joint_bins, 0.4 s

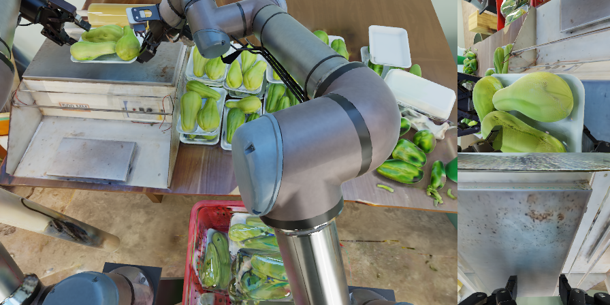R joints 115 -43 56 -126 -50 -55, 654 340 219, 0 72 -70, -100 1 1, 53. L joints 110 -48 49 -68 -131 31, 666 499 253, -4 -72 -69, 1 69 -72, 88. Camera 74 2 752, 44 8 -89, 9 -100 -5

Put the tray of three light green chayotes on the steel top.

133 136 119 119 122 142 153 131 147 97 147 132 140 254
